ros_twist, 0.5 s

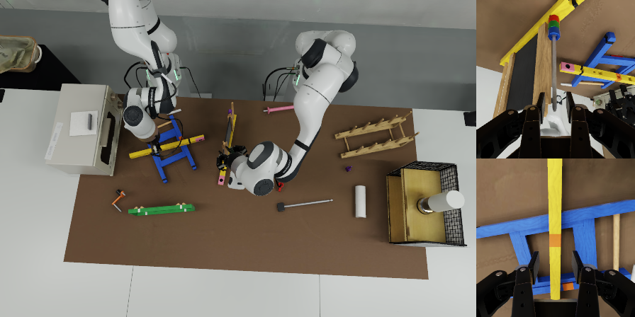R 442 -335 87, 0 0 -100, -95 -30 0, 46. L 491 -32 187, -55 -44 -71, 61 -79 1, 31. Camera 875 42 1449, -27 -1 -96, -4 100 0

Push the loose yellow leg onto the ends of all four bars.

right_twist: {linear: {x: 0.001, y: 0.000, z: 0.006}, angular: {x: 0.01, y: 0.00, z: 0.00}}
right_gripper: {position: 0.046}
left_twist: {linear: {x: 0.002, y: 0.002, z: 0.003}, angular: {x: 0.00, y: 0.00, z: 0.00}}
left_gripper: {position: 0.030}
